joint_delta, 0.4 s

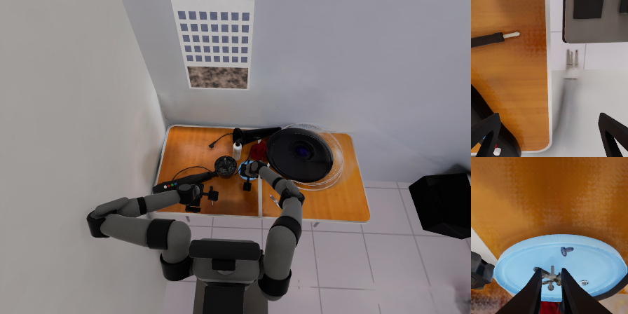R joints -49 14 -66 -55 -75 -28 -43, 545 -83 21, 33 -5 -94, 13 99 -1, 17. L joints -54 73 -75 -142 -6 58 -59, 295 173 174, -3 -1 -100, -100 0 3, 89. Camera -117 -32 1300, 51 3 -86, 5 -100 0

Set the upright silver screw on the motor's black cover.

R500499500500500503500495
